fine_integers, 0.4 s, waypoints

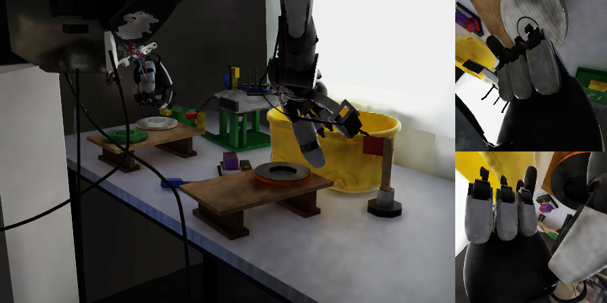R 362 -217 116, 0 0 -100, -72 -69 0, 69, tips 31 121 77, 34 27 83, 22 77 10, 38 76 -3, 52 74 -17. L 312 297 146, -15 -98 -16, 55 5 -84, 38, tips 32 -100 75, 33 -36 78, 21 -71 12, 36 -70 -1, 51 -70 -13. Camera -400 -886 438, 60 74 -30, 78 -63 0
36199,-21684,11610,28869,-12379,-34,6859,3088,12059,7651,3374,2717,8337,2230,7732,974,3827,7575,-311,5174,7404,-1738,31221,29652,14580,7734,20706,-18435,3838,3209,-10037,7494,3304,-3607,7751,2128,-7094,1173,3552,-6994,-61,5115,-6963,-1275

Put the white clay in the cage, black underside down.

36212,-21676,11628,28868,-12395,-45,7417,3103,11980,7650,3379,2751,8334,2230,7732,973,3830,7575,-307,5176,7405,-1736,30271,37360,14829,2903,22401,-19985,4428,3218,-9975,7481,3309,-3664,7736,2128,-7094,1173,3552,-6994,-61,5118,-6963,-1272
